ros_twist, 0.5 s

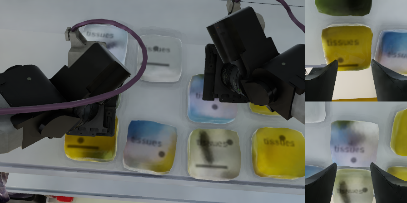R 297 -150 125, 54 1 -84, -1 -100 -1, 55. L 222 103 118, 44 -7 -90, -6 -100 5, 55. Camera 18 9 705, 39 -3 -92, 2 -100 4

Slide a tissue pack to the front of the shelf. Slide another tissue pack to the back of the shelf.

right_twist: {linear: {x: -0.109, y: 0.007, z: -0.010}, angular: {x: -0.03, y: 0.16, z: -0.03}}
right_gripper: {position: 0.055}
left_twist: {linear: {x: 0.000, y: 0.000, z: 0.000}, angular: {x: 0.00, y: 0.00, z: 0.00}}
left_gripper: {position: 0.055}
